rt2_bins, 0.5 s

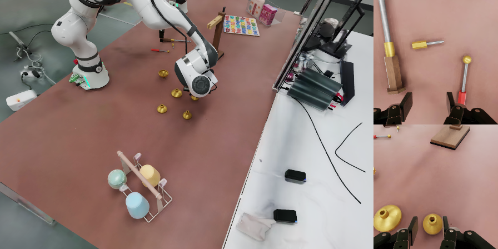R 582 -371 94, -26 66 -71, 93 37 0, 41. L 135 5 63, -4 -2 -100, 43 -90 1, 57. Camera 848 -1136 859, -22 56 -80, 89 45 7

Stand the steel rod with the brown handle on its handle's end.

0 128 128 128 128 128 128 137 130 162 132 113 163 136 90
